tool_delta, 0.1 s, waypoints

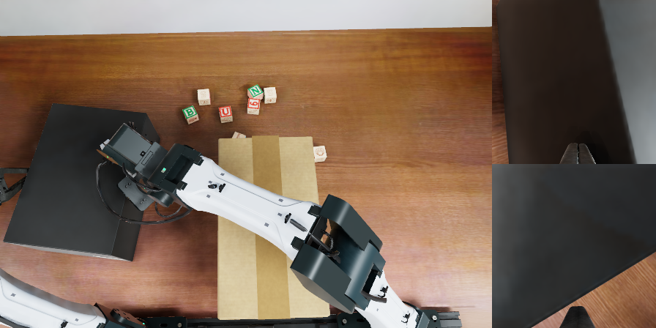R -216 673 212, -50 84 18, 62 21 76, 0. L -446 677 233, 62 55 56, 76 -61 -24, 0. Camera 785, 0 94 35, 100 0 0

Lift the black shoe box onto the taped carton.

R513493499501503500500 L502509505500500501500
